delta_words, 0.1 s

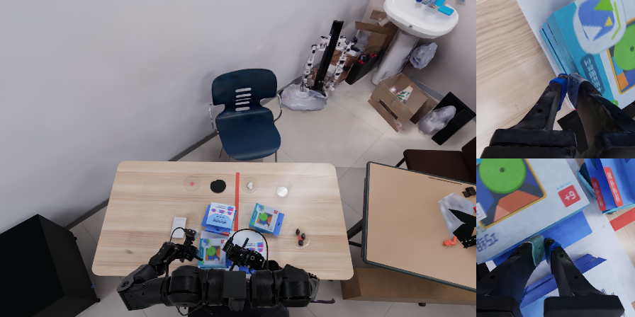R -44 1296 269, -54 78 33, 49 -3 87, 0. L -186 1298 270, 40 90 18, 84 -28 -46, 0. Camera 1370, 0 86 50, 100 0 0

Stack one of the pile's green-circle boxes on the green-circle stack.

R right 2 near 2 ccw 1 tipleft 3 L left 1 down 3 near 1 cw 1 tipright 2
